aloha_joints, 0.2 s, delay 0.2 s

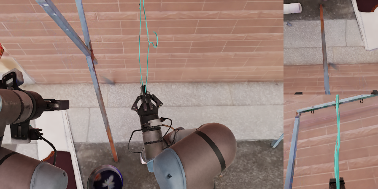R joints 122 -46 116 -267 -111 184, 522 69 887, 95 18 26, 23 -96 -16, 5. L joints 73 -126 112 -103 -83 -15, 376 361 1038, 48 -1 -88, 1 100 -1, 88. Camera 82 73 1631, 49 0 -87, 1 -100 0
[1.266, -2.196, 1.958, -1.805, -1.441, -0.255, 1.00, 2.131, -0.797, 2.019, -4.663, -1.933, 3.211, 0.06]

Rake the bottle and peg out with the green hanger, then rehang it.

[1.266, -2.196, 1.958, -1.805, -1.441, -0.255, 1.00, 2.135, -1.006, 1.953, -4.535, -1.932, 2.975, 0.00]
